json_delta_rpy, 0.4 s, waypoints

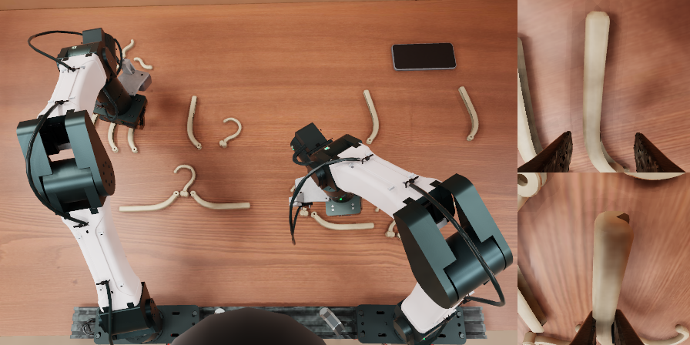R 251 -152 36, 5 -31 -95, 100 2 4, 11. L 433 324 29, -3 -3 -100, -29 -95 4, 39. Camera 13 11 930, 31 3 -95, 0 -100 -3

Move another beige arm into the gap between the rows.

{"right": {"position": {"x": -2.6, "y": -4.3, "z": -2.5}, "rotation": {"roll": -1.9, "pitch": 1.2, "yaw": 0.8}, "grip": 0.00}, "left": {"position": {"x": 9.2, "y": 3.0, "z": 1.9}, "rotation": {"roll": 1.6, "pitch": -1.3, "yaw": -1.9}}}
